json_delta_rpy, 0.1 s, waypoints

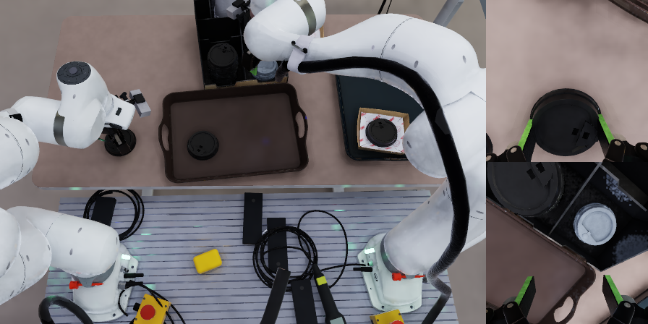R 494 -54 136, 0 -1 -100, 68 -74 1, 87. L 325 366 12, 0 0 -100, -85 -52 0, 75. Camera -174 29 1066, 37 -1 -93, -2 -100 1

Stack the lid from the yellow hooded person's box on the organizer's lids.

{"right": {"position": {"x": -30.8, "y": -62.2, "z": -11.1}, "rotation": {"roll": 0.3, "pitch": 0.0, "yaw": 3.0}, "grip": 1.00}, "left": {"position": {"x": 0.8, "y": 0.5, "z": -0.8}, "rotation": {"roll": -0.1, "pitch": 0.1, "yaw": 0.3}, "grip": 0.77}}
